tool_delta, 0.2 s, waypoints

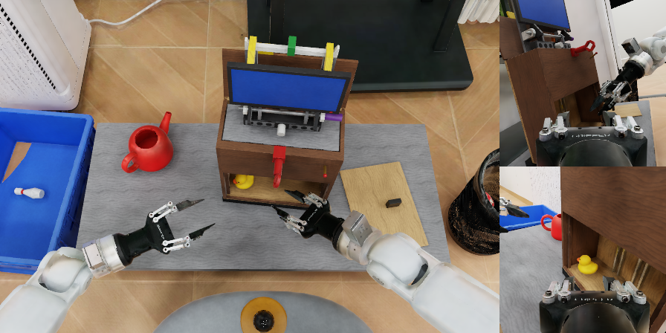R 71 954 367, -66 45 60, 65 -6 76, 45. L -95 902 317, 90 2 43, 42 20 -89, 55. Camera 1233, 0 90 43, 100 0 0

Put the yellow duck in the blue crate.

R502501509504502501501 L503506507499501500501
